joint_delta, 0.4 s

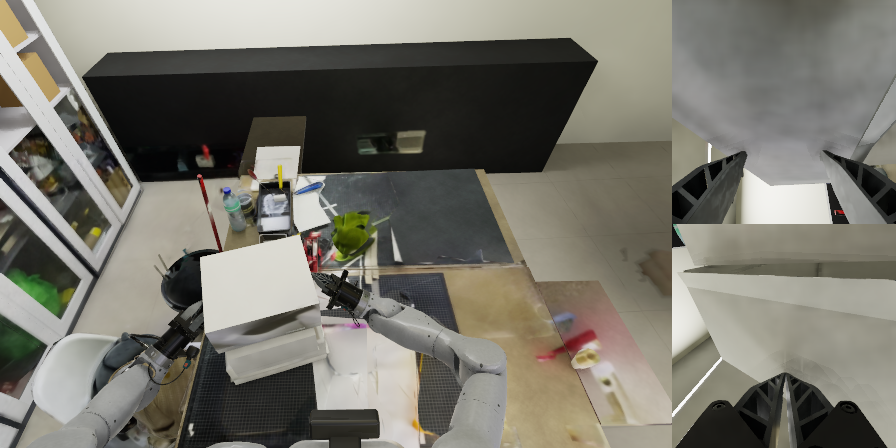R joints -24 -59 -5 -74 -87 39 -32, 527 88 294, 35 86 38, -94 33 12, 0. L joints 87 14 -40 -94 22 -20 64, 431 397 294, 83 -54 13, 19 6 -98, 60. Camera -79 -4 1174, 68 2 -74, 0 -100 -3

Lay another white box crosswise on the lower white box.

R496507504506508497478500 L503502508515506486516499
